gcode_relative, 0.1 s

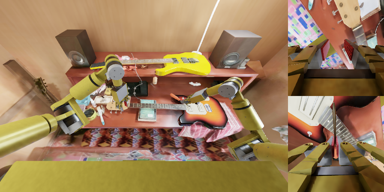R 542 -311 139, 36 35 -86, -70 71 0, 4. L 460 142 181, 0 1 -100, 85 -53 -1, 38. Base. Head 0 49. Camera 62 0 754, 66 0 -75, 0 -100 0

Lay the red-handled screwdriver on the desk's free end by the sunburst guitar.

T1 G91 G1 X1.5 Y-26.9 Z-0.4 A0.3 B0.0 C-2.6 S0.0
T2 G91 G1 X0.5 Y2.3 Z-2.5 A0.0 B-0.1 C-6.0 S40.0
